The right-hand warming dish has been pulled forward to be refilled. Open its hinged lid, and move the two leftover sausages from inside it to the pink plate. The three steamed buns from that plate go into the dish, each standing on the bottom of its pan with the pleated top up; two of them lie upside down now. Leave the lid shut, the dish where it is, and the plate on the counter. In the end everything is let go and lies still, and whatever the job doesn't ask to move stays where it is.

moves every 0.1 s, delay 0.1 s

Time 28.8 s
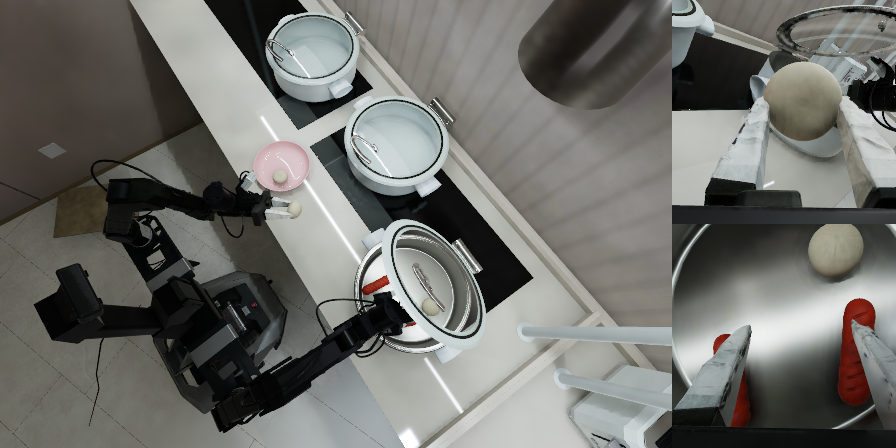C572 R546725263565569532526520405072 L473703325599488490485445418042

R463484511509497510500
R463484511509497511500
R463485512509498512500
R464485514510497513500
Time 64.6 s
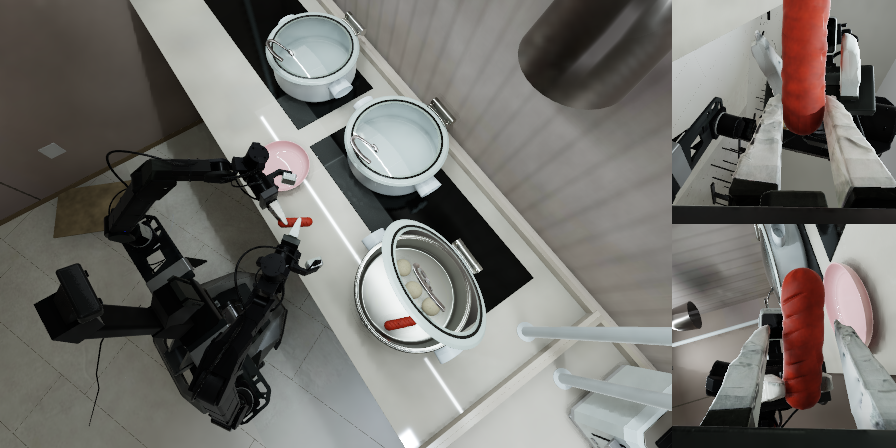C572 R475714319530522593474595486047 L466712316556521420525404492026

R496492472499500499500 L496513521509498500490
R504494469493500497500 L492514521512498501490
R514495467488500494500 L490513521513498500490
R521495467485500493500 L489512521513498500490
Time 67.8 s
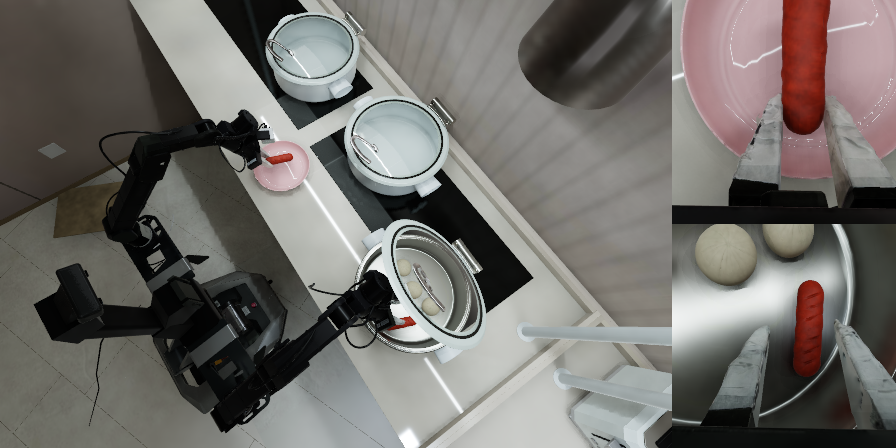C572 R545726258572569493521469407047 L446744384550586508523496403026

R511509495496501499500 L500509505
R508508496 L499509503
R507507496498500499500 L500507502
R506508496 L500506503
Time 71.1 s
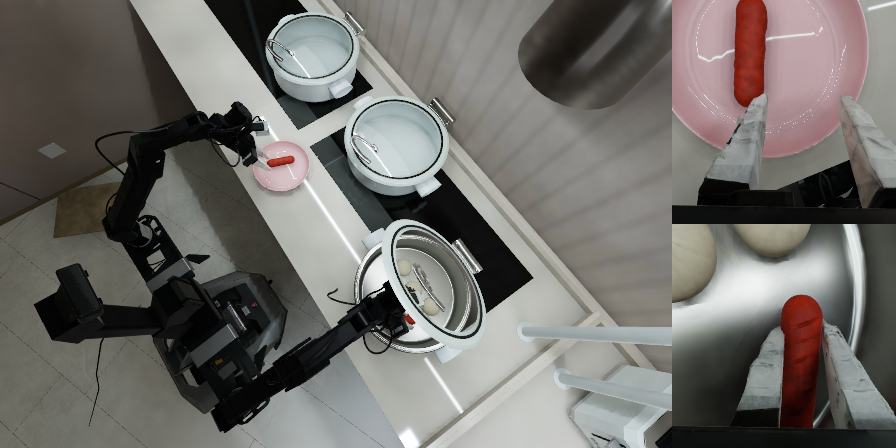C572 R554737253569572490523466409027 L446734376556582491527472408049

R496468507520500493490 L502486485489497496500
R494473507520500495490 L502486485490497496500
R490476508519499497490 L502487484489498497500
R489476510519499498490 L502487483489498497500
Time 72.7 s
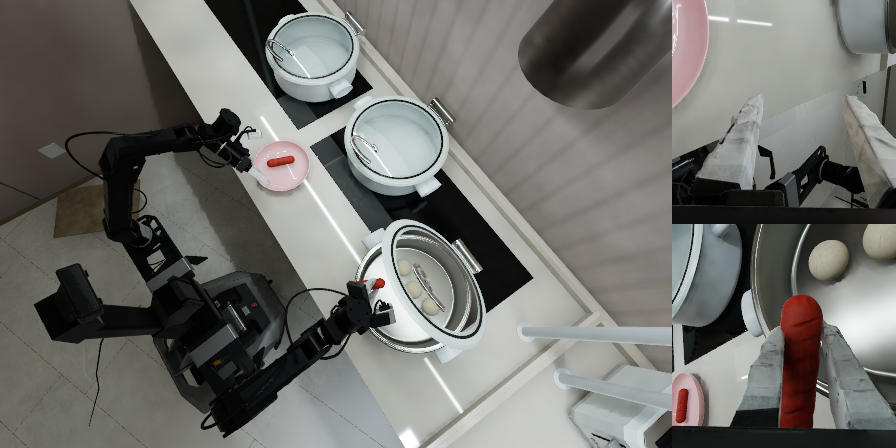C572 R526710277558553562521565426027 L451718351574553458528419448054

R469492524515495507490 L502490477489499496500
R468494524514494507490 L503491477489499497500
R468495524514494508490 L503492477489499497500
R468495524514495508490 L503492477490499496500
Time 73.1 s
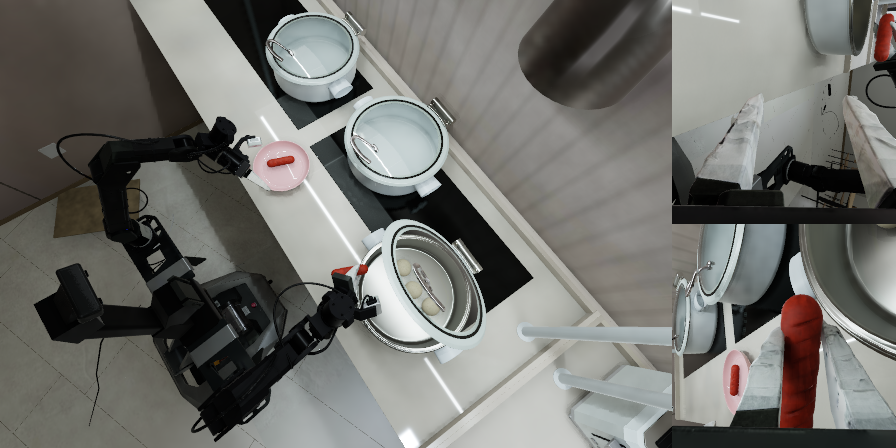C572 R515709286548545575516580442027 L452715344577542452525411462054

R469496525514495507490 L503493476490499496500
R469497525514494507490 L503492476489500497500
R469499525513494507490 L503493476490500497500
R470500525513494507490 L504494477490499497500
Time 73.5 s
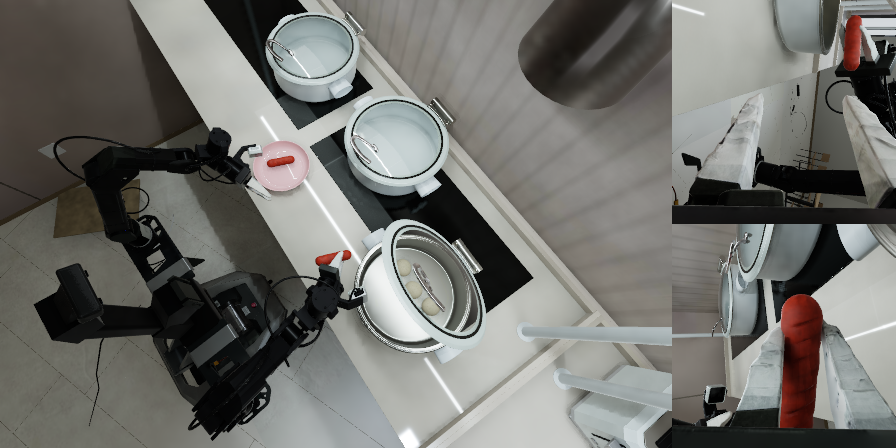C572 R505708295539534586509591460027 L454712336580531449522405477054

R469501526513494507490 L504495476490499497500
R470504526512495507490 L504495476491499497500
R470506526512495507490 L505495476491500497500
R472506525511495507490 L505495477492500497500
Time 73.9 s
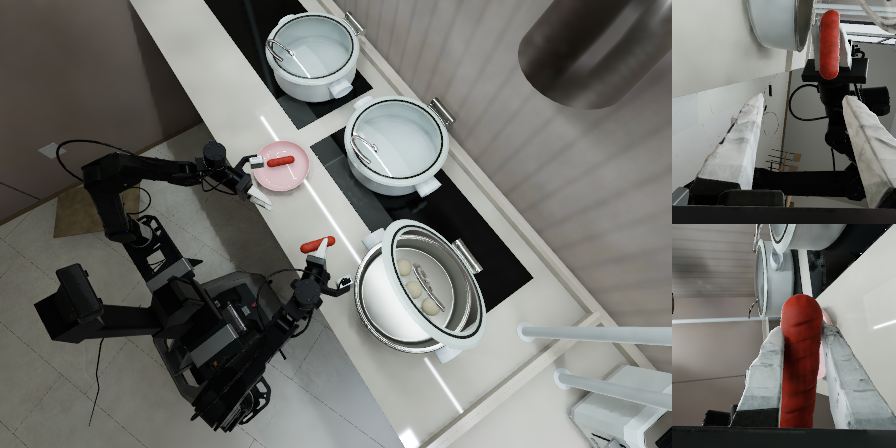C572 R494708305530521593501598478027 L456710328583520447518402491054

R482505516507497504490 L503499485495500498500
R485504514506497503490 L504502487496500500500
R486501514507498504490 L505502488496500500500
R484502515507498503490 L505501487496501499500
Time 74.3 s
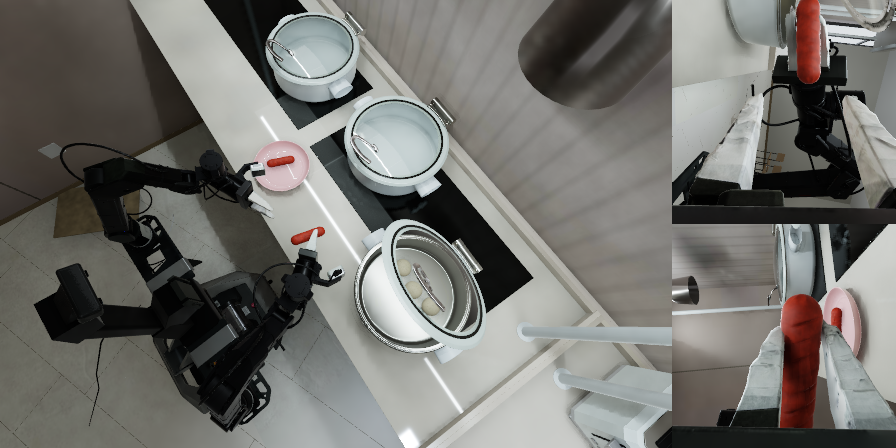C572 R487710312525512596495599489027 L458708323584513447515401499054

R486503512505498502490 L504502490496500500500
R489502509504498502490 L504503492
R491501508504499502490 L503503493
R492500507504499502490 L503502494
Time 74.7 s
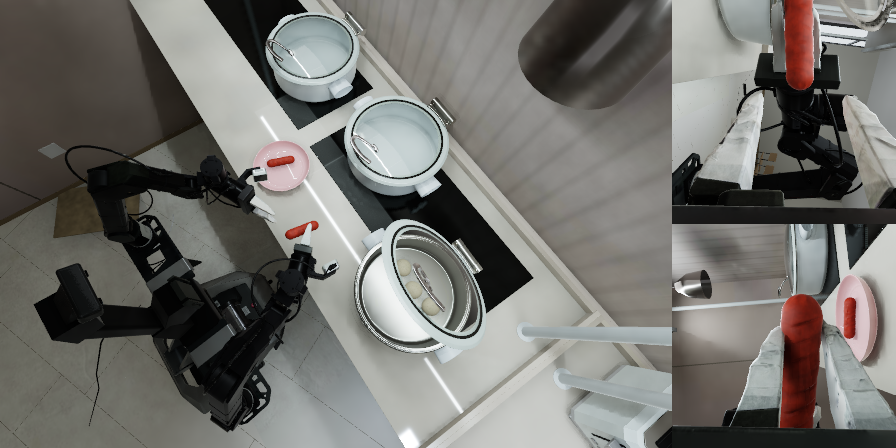C572 R484711316523507597491600495027 L459708320584511447514401502054

R492501506503498502490 L503501495498501500500
R492500506503499501490 L502501495
R492499506504499501490 L502502495
R492499505503499501490 L502502495
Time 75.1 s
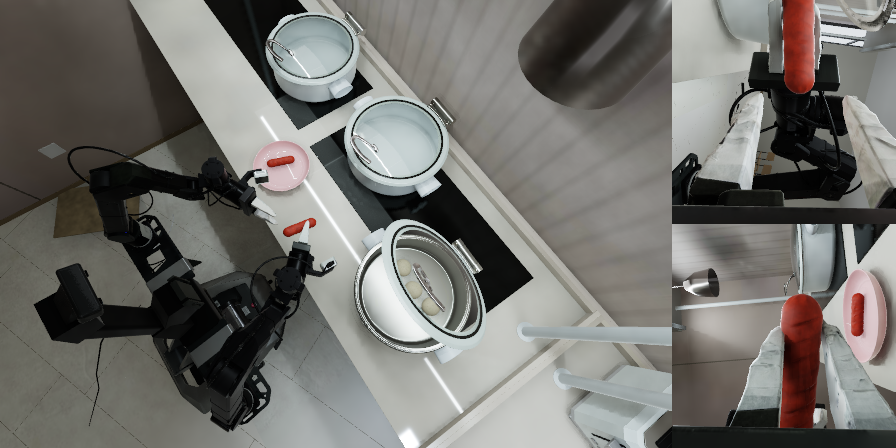C572 R482712319522503598489599499027 L460708319584510447514401503054

R496500502 L502501496
R497498501 L501500497
R498498501 L501500497
R498498501 L501501497
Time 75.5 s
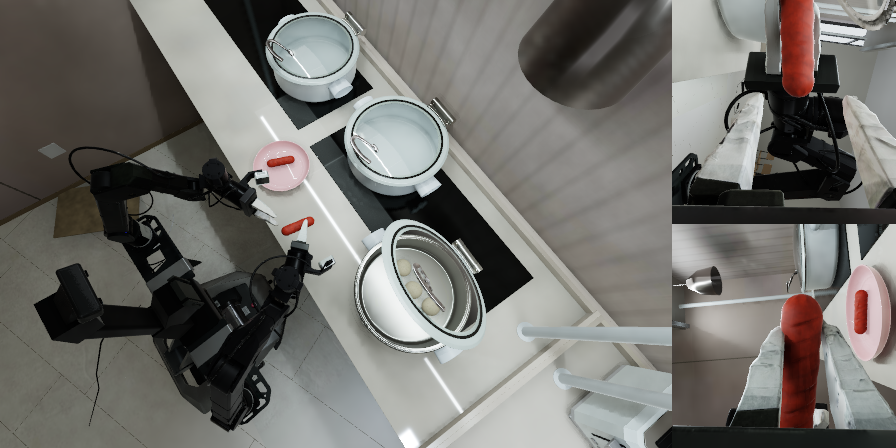C572 R481712319521502598489599500027 L460709318584510446514401503054

R498498500 L500500498
R498498500 L500501499
R498498500
hold
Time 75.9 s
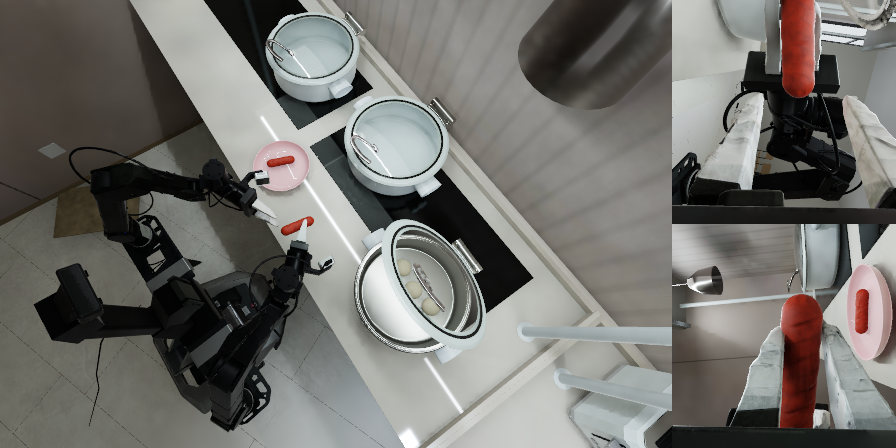C572 R480712320521502598488599501027 L460709318584510446515401504054

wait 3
L507501496
L513503492
L517505488499500501500
L519507488
L518506489
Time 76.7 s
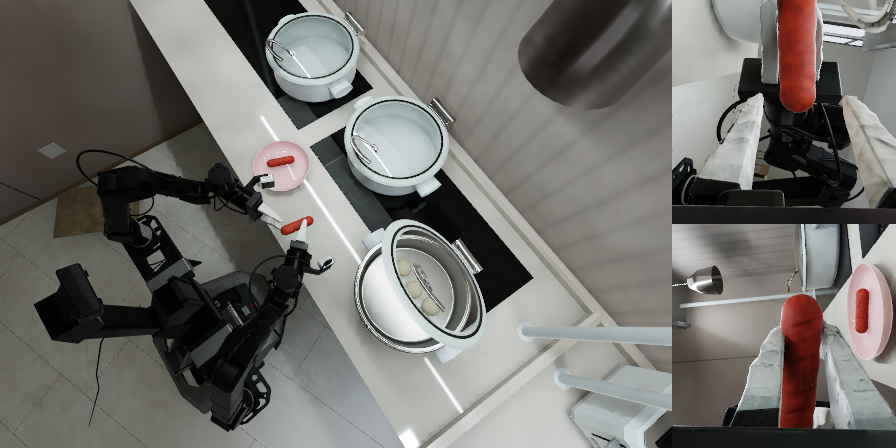C572 R480712320521502598488599501027 L465709314584510446514401505054

L516505491
L509504495500500501461
L503502498500500501462
L500500500500500500476
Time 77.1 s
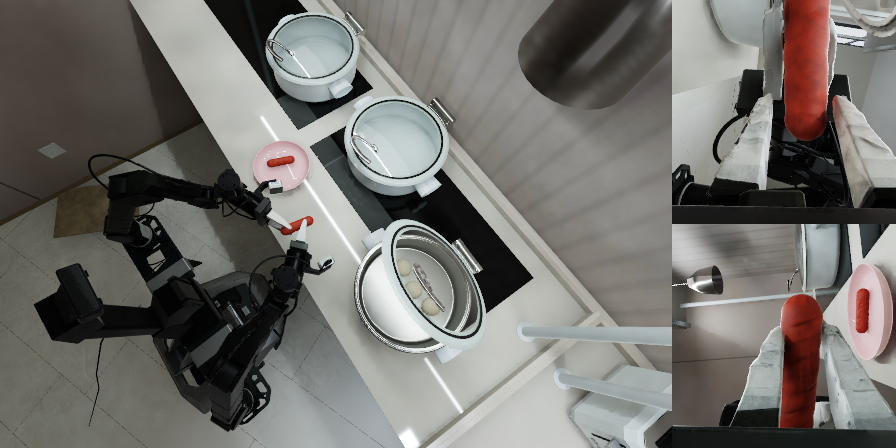C572 R480712320521502598488599500027 L470710311583510446515401505034

L500500501500500500489
L500501500500500500489
L500501501500500500489
R500499500500500500522
R500499500500500500522
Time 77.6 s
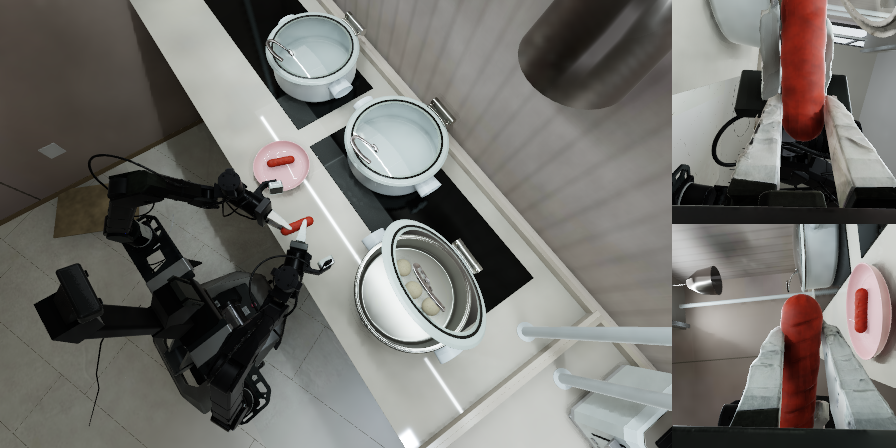C572 R480712320521502598488599500030 L470710311583510446515401505027

R500500500500500500515
R500502500
R500502500
R501502501
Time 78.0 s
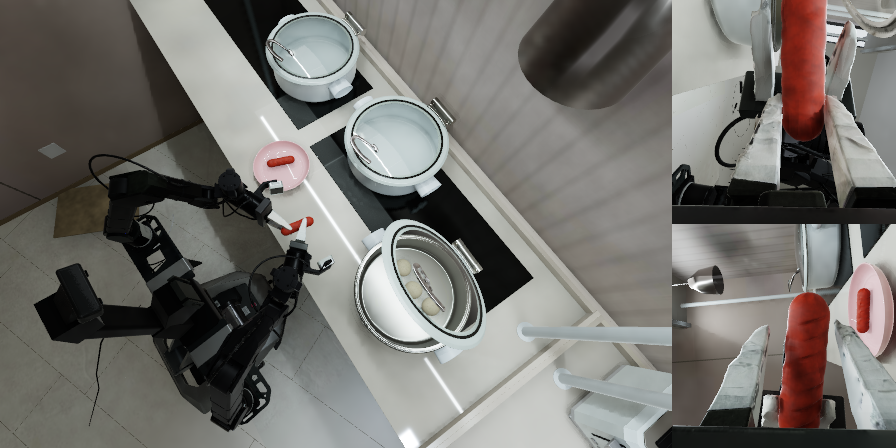C572 R480712320521502598488599501047 L470711311583511446516401505027

R500502501
R499501492 L501500506
R497501484 L502500513501500501490
R497499476 L500505520506501502490
R498496471 L497508524511502503490
R505489469500504500500 L494509524514502504490
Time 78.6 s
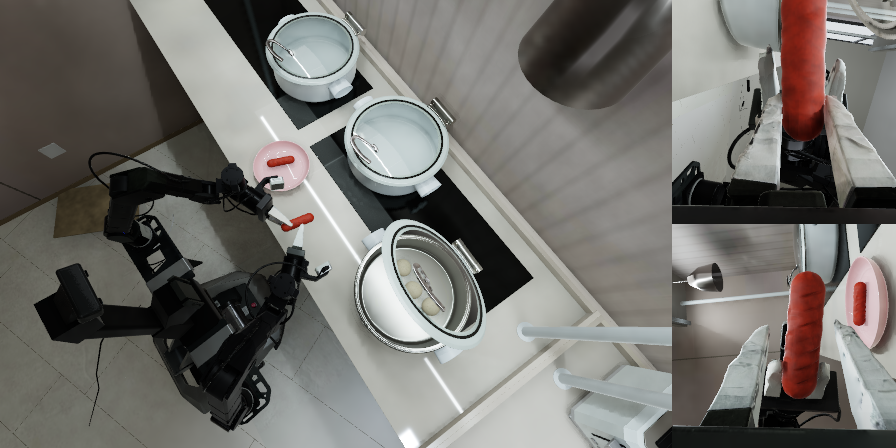C572 R478712314521502598488599500047 L470713316582516445518402499027

R510482470499506499500 L493508523514503504490
R514476472499508499500 L492506522514503504490
R517475473500509499500 L493505523514503503490
R518475475500509498487 L493505523515503504490
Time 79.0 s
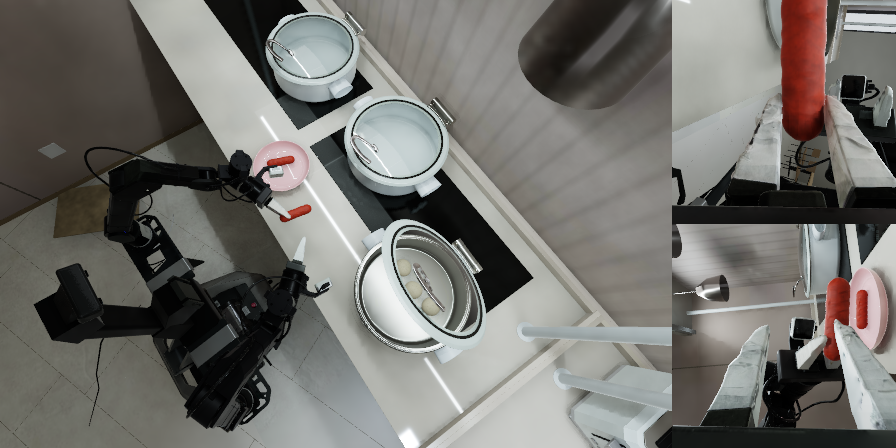C572 R481705303528503596488599501047 L467718324578532446524405478027

R520475476499509498487 L493506523515503504490
R521474477499509499492 L493507522514503504490
R522471478500510498500 L493509523514502505490
R522471478500510497500 L493509523514502505490
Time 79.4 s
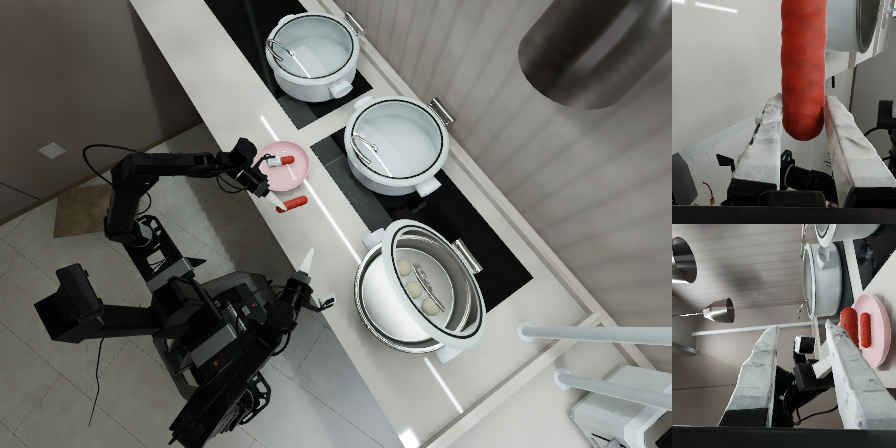C572 R488697295539505592489599500035 L463721332573548451526414456027

R522473479500510498500 L493509522514503504490
R523473479500510498500 L493509522515503504490
R523473479500510498500 L493510523515503504490
R524473479500510498500 L493509522515503504490
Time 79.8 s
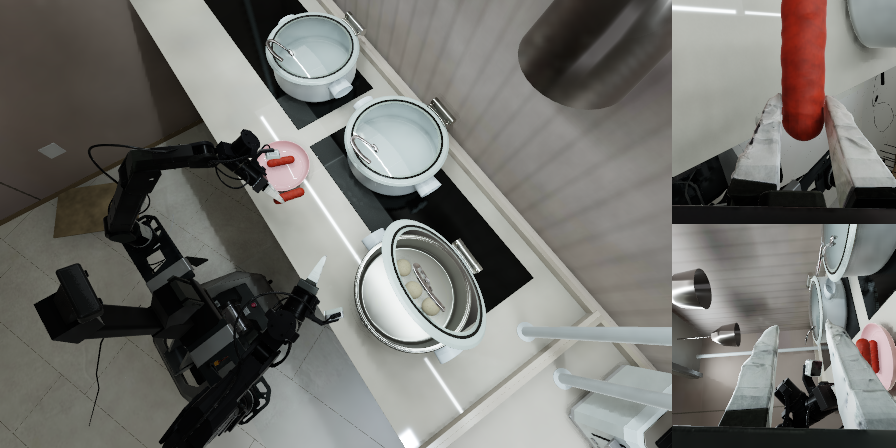C572 R496688287551505586491600500035 L460725341568561459528427438027

R524473479500510497500 L492509523514502505490
R525474479499510497500 L492509522514503504490
R525474479499510498500 L493509522515503504490
R526474479500510498500 L492510522515503504490
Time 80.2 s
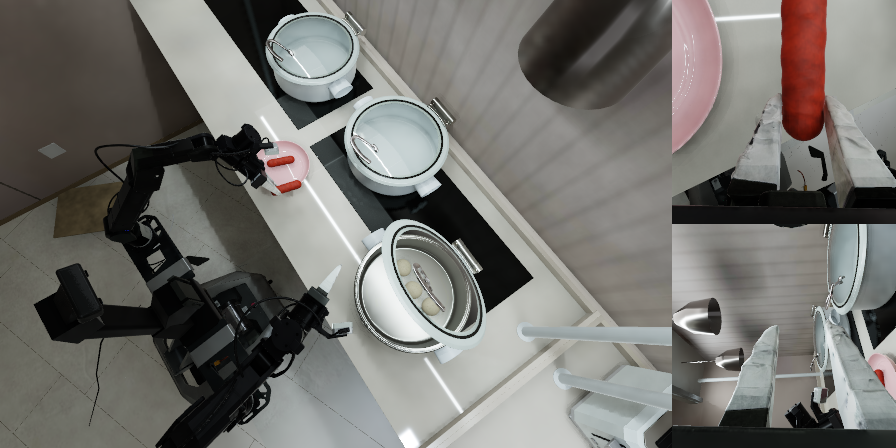C572 R505679280562505579493600499035 L457729350562573471529444422027

R526474480500510498500 L493510521515503504490
R528477480500510498500 L492511522514503504490
R529478481500510498500 L492511521514503504490
R531482483499511498500 L491513522515503504490
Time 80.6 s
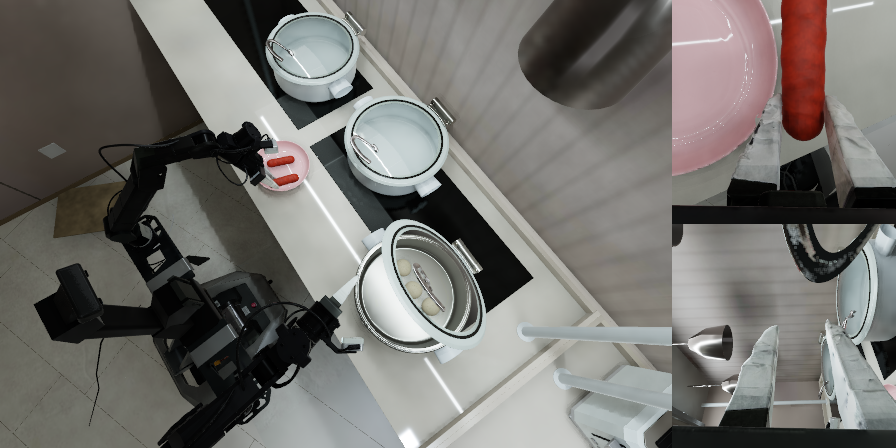C572 R514669272571503570495600500035 L454733358557581485528464411027

R531482484499510498500 L491514521515503504490
R531482485499509499500 L491517521514503505490
R532483485499510499500 L493514520514503503490
R522489491499506499500 L496508513509501501490
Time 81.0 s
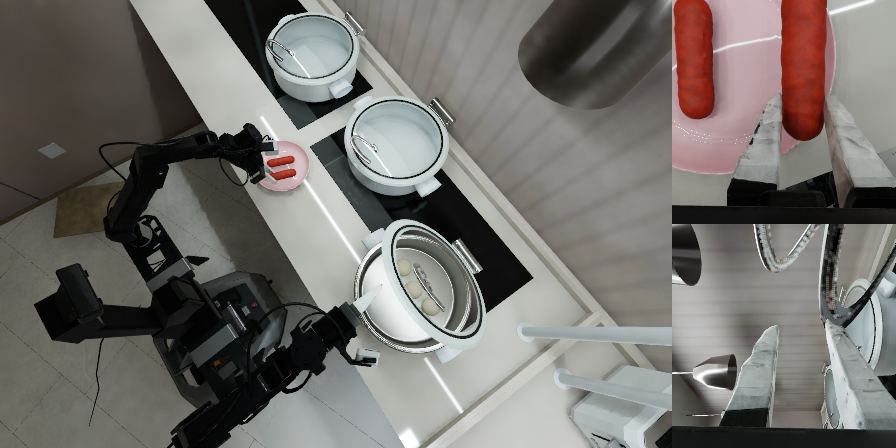C572 R525662266580503560497600500035 L451739367551586500525486404027

R519493494499504499500 L496509508506501501490
R520494495499505499500 L497510508506502501490
R521494495499505499500 L498511508505501501490
R517496496499504500500 L498510507504500501490
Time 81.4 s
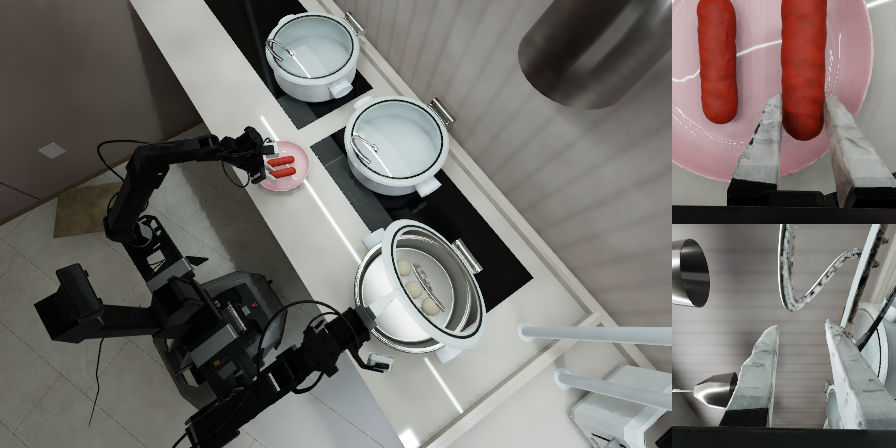C572 R532659264584502555498600499035 L450744370550586508523495403027

R515497498 L499508505503501501490
R513498499 L499506503
R511500500 L500505503
R511501500500502500500 L500506503
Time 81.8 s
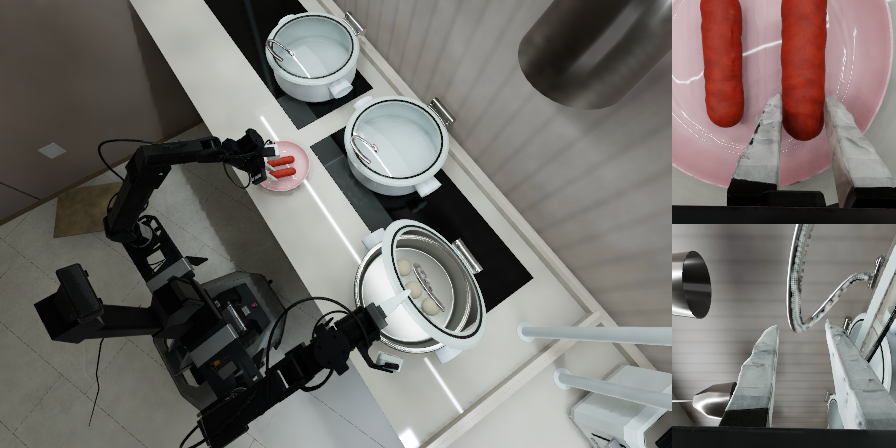C572 R537657264585502553498600499035 L450746372549586510523498403027

R510500500 L500507503501500500490
R510500500 L500508502
R509500499 L500506502
R506500499 L500503501
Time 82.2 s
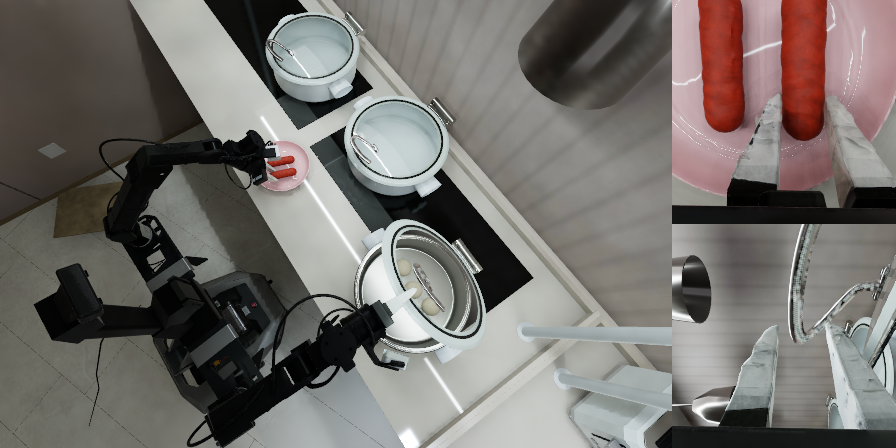C572 R539657265586502552499600499035 L450749372549586510523499403027

R503501498
R502501498
R502501498
R502501498
R502501499
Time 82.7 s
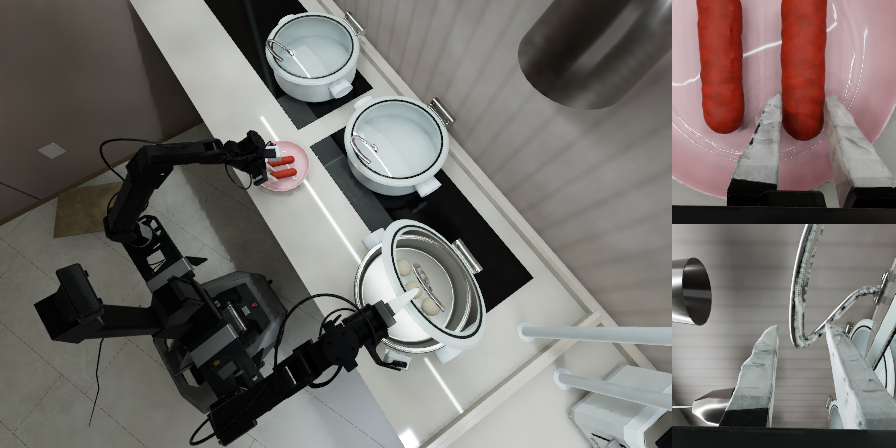C572 R540657265586502551499600499035 L450749372549586511523499403027

hold
hold
hold
hold
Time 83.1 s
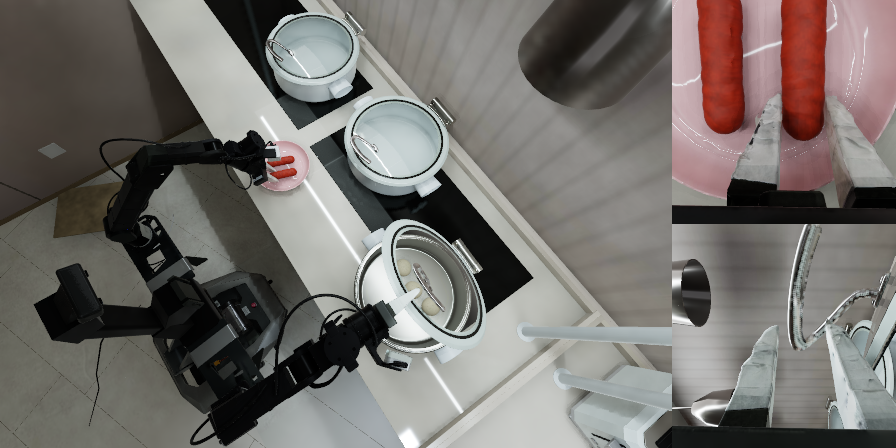C572 R540657264586502551498600499035 L450749372549586511523499403027

hold
R509499505 L500500500501500500522
R519499511 L500500500501500500522
R524501514500500500485 L500500499500500500515
R523503514500500500485 L500499499
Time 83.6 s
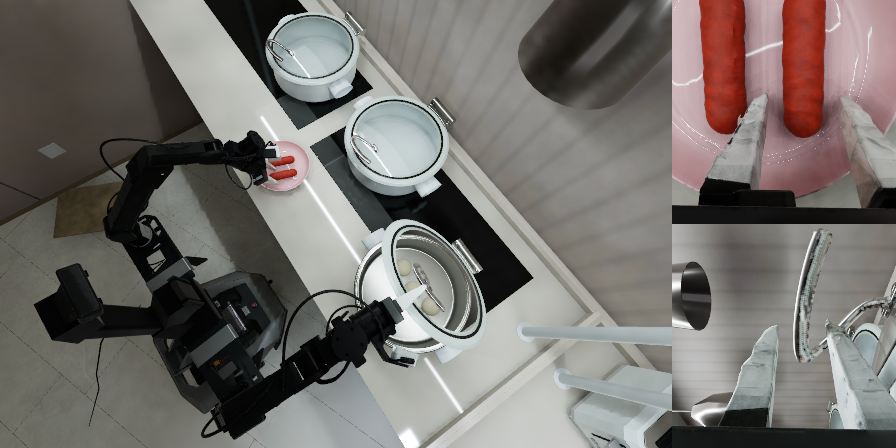C572 R545657267586502551498600499032 L450750373549586511523500403047

R507512505500500500491 L497489499
R492522496 L495478498
R482532490498500503500 L492468498500500500523
R482540490496500505500 L490462498501500498523
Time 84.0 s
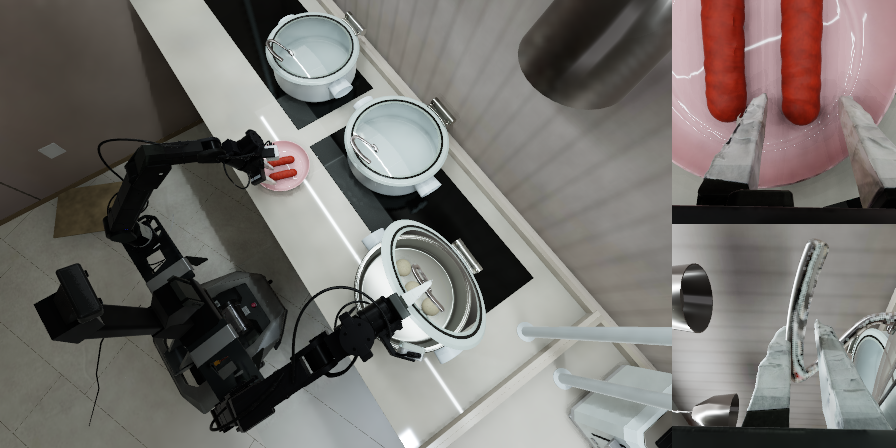C572 R546658268586498551502600501019 L448746372547587511523499403053

R483546491496500506500 L486462498501500498512
R483549491496500507500 L483464497
R484551492495500508500 L483464497
R485554493495500508500 L483465497
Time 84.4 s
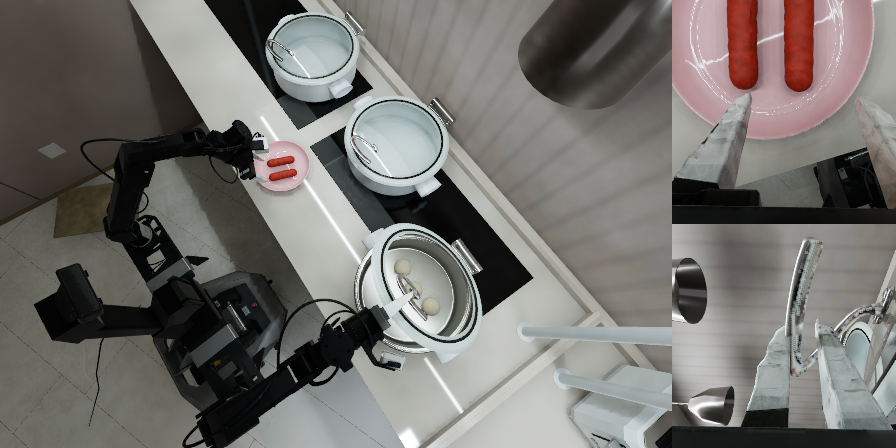C572 R539667263586498551502600501020 L442734371548587511523500403070

R486556493495500508500 L484469497
R487558493494500509500 L486472497
R488560494494500509500 L492483498
R488558494495500508500 L497491500
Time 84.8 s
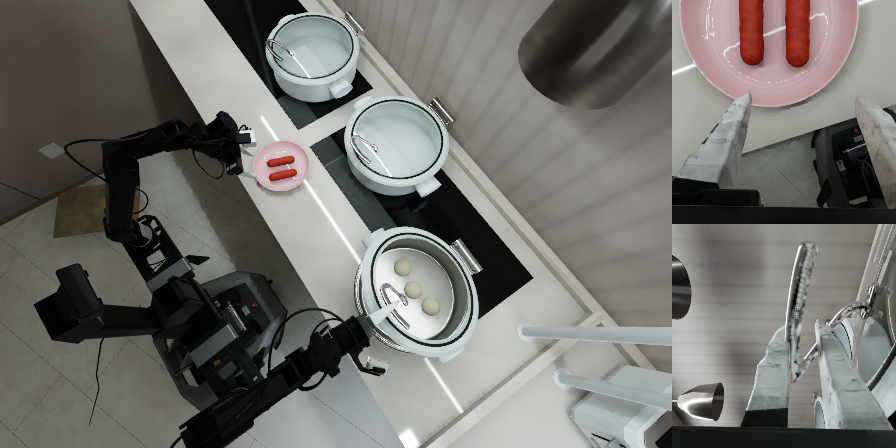C572 R533679259586502551499600499020 L437724370549587512523500403070

R488554494496500507500 L499498500
R488548494496500506500
R489544494497500504500
R490542495498500504500
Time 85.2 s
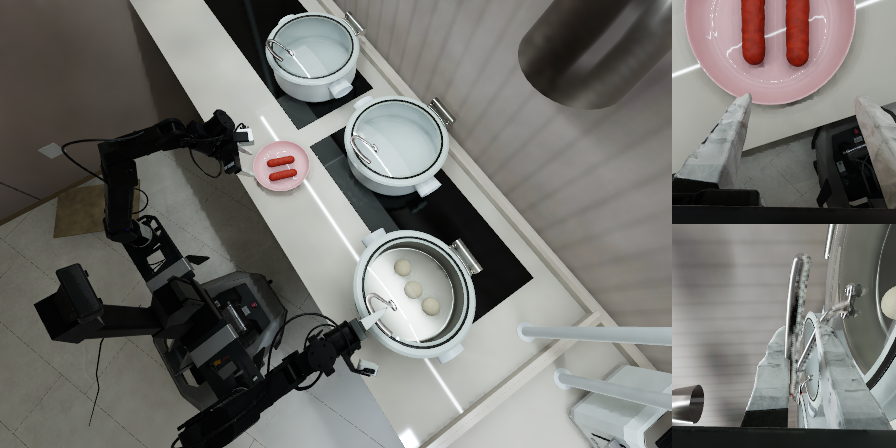C572 R529696257586508551493600495020 L436722370549586512523500403070

R492538497498500504500
R494534498497500504500
R496528499498500503500
R497524500498500503500
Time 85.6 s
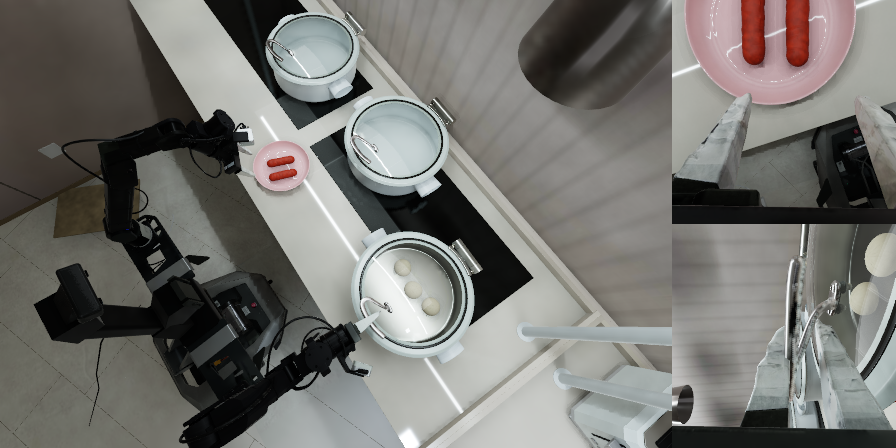C572 R527706256586510550492599494020 L436722370549586512523500403070

R497522500498500503500
R497520500
R497515501
R498511501
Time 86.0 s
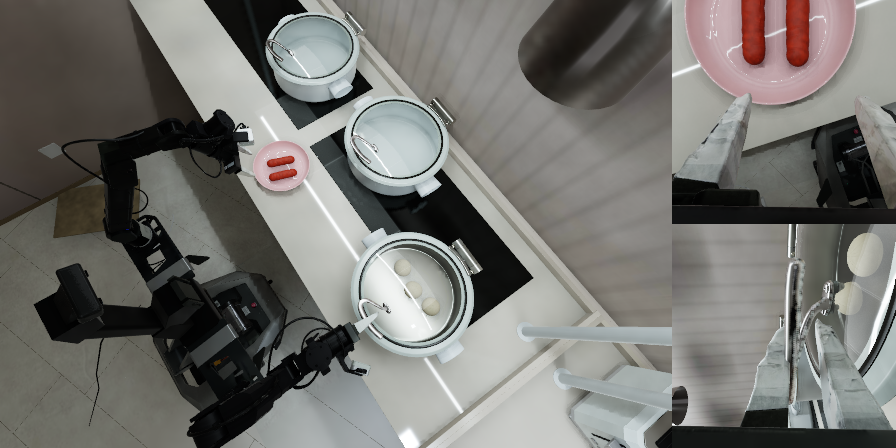C572 R527711255586511550491599494020 L436722370549586512523500403070

R497501500499500502514
R496493500499500502514
R486488494499500501508
R476484488
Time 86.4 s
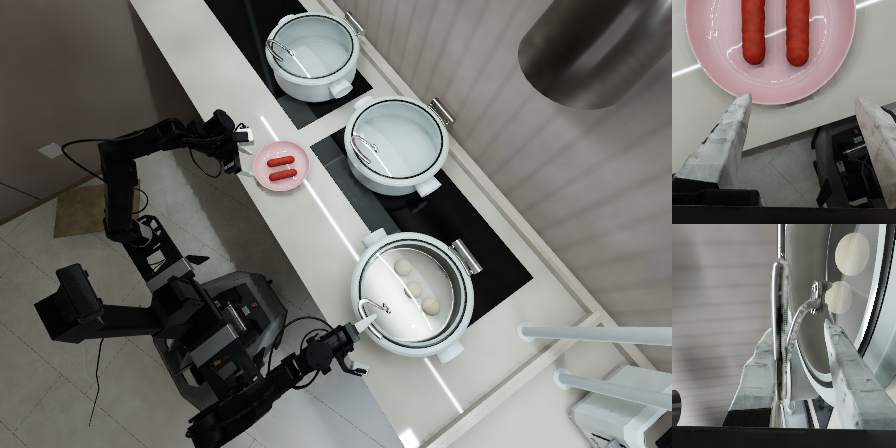C572 R526712254585515550487599492033 L436722370549586512523500403070

R469486484
R468492484500501500500
R473485486500507500540
R477478489500511500540
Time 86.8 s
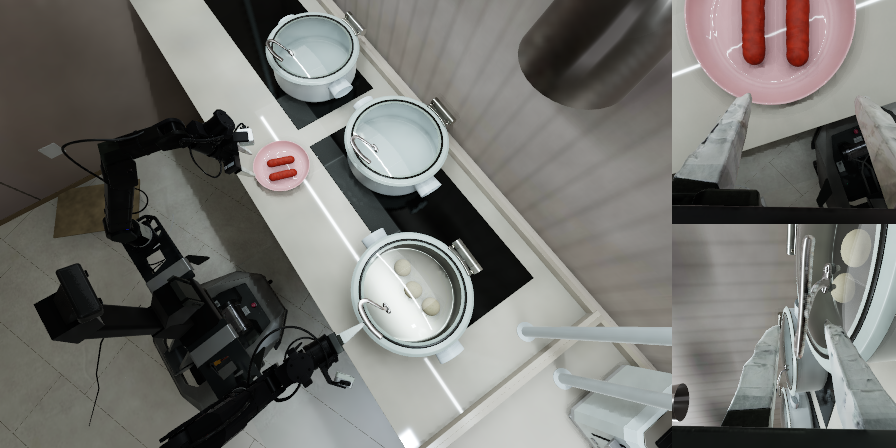C572 R516707248587514547488599492040 L436722370549586512523500403070

R484482496501506499533
R489480499501506499514
R492483497501509500505
R491479499501508499500
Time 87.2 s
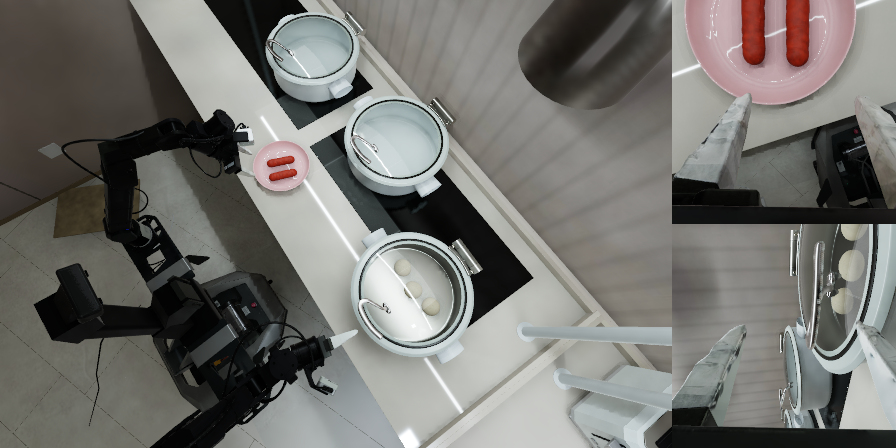C572 R511702245593516534486599493079 L436722370549586512523500403070

R492482500501506498500
R493486501501504499500
R494489500501504500500
R494489500501504499500
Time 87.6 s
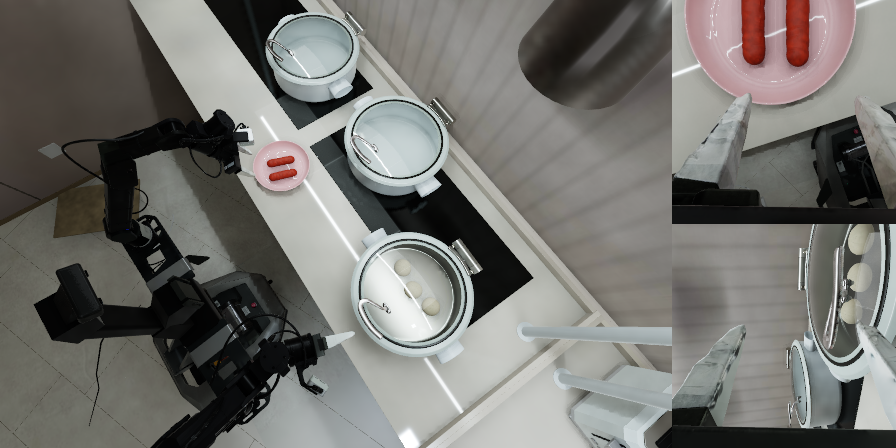C572 R509697244596515525486599494080 L436722370549586512523500403070

R494489500501503499500
R495490500501503500500
R495490499501503499500
R496493501
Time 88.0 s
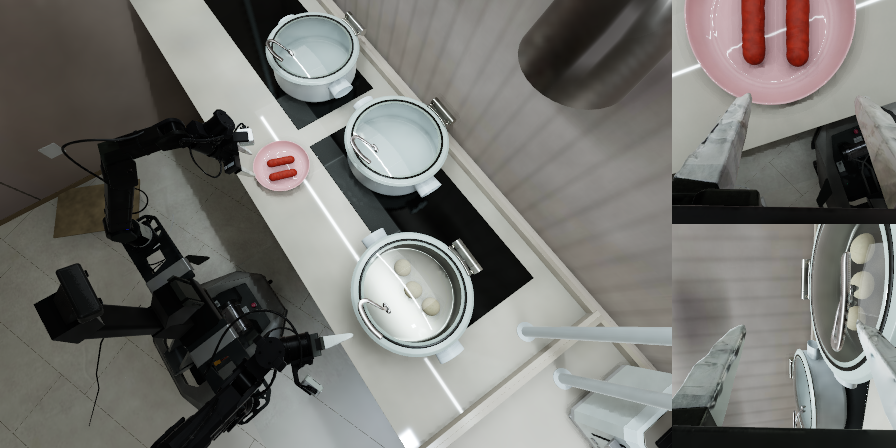C572 R508694243597515519486599495080 L436722370549586512523500403070

R497496501
R498497501
R498498501
R498498501
R498498501
R498498500
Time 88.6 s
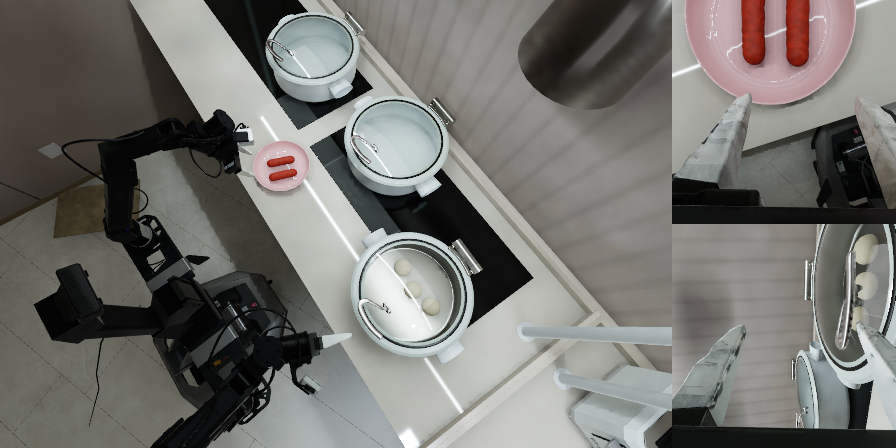C572 R508693243597514518486599496080 L436722370549586512523500403070

R499498500
hold
hold
hold
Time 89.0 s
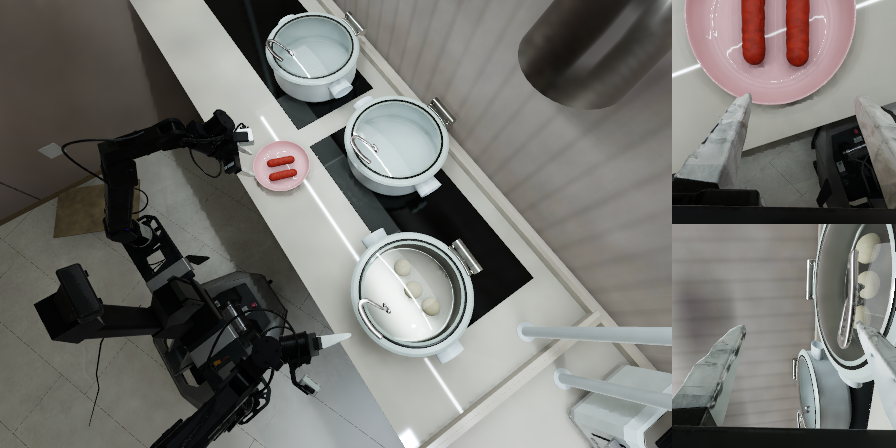C572 R507692243597514518487599496080 L436722370549586512523500403070

hold
hold
hold
hold
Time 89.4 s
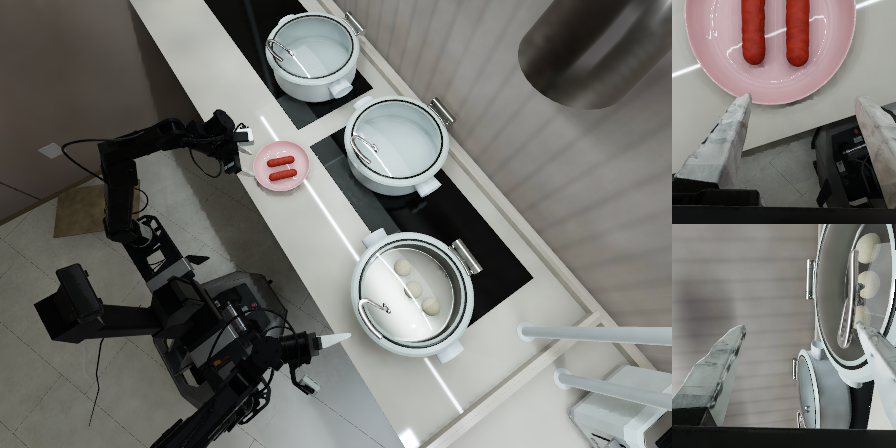C572 R507692243597514518487599496080 L436722370549586512523500403070

hold
hold
hold
hold
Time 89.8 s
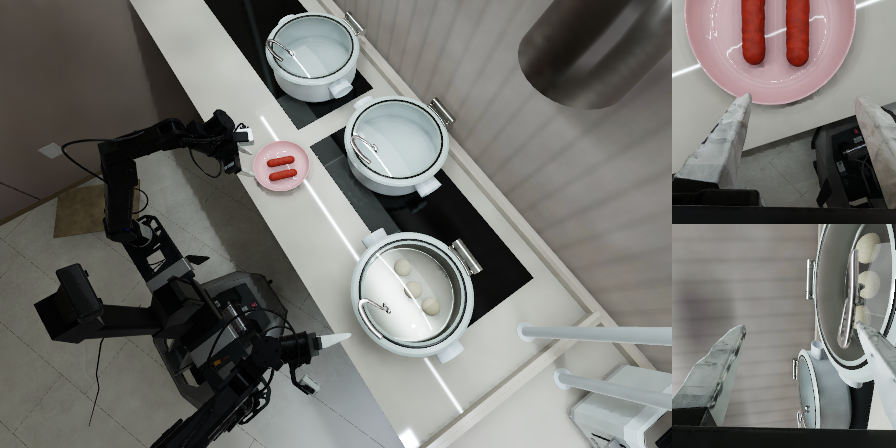C572 R507692243597514518487599496080 L436722370549586512523500403070

hold
hold
hold
hold
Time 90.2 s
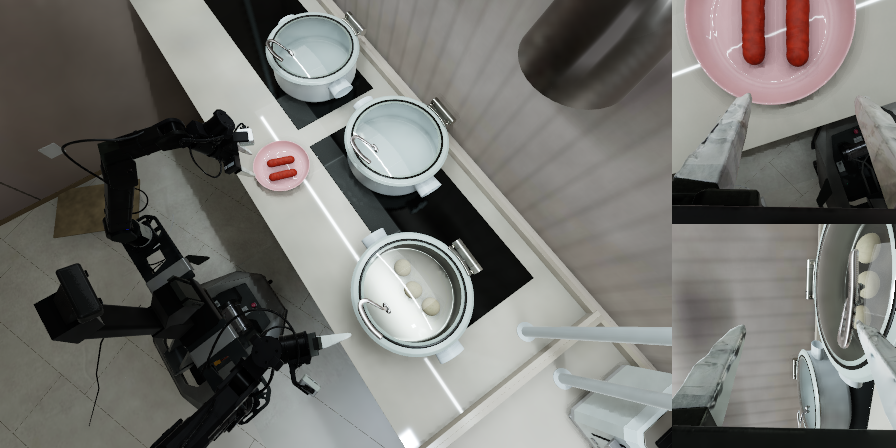C572 R507692243597514518487599496080 L436722370549586512523500403070

done
